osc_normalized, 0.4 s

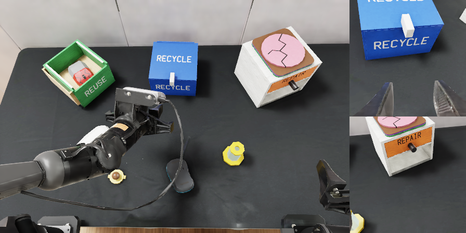R 118 -307 257, 88 -1 -47, -4 -100 -5, 100. L 301 70 157, 75 -34 -57, -28 -94 19, 33. Camera -1 -5 718, 44 3 -90, 0 -100 -3

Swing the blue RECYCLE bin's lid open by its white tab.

[0.000, 0.000, 0.000, 0.000, 0.000, 0.000, -1.00, 0.196, -0.151, -0.104, 0.137, -0.164, 0.190, 0.35]
